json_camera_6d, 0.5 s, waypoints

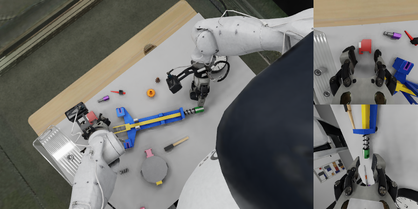R 153 -11 1048, -1 82 57, -17 -56 81, 36. L -233 65 1072, -33 -31 89, 81 -58 10, 53. Camera 1082, 0 -18 -98
{"right": {"position": [0.153, -0.011, 1.048], "rotation": [-0.985, 0.087, -0.150, -0.172, -0.563, 0.808], "gripper": 0.036}, "left": {"position": [-0.233, 0.065, 1.072], "rotation": [-0.482, -0.759, -0.439, 0.811, -0.576, 0.105], "gripper": 0.053}}

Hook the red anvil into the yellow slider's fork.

{"right": {"position": [0.153, -0.011, 1.048], "rotation": [-0.985, 0.087, -0.149, -0.172, -0.564, 0.808], "gripper": 0.036}, "left": {"position": [-0.236, 0.063, 1.074], "rotation": [-0.481, -0.757, -0.442, 0.811, -0.576, 0.105], "gripper": 0.050}}
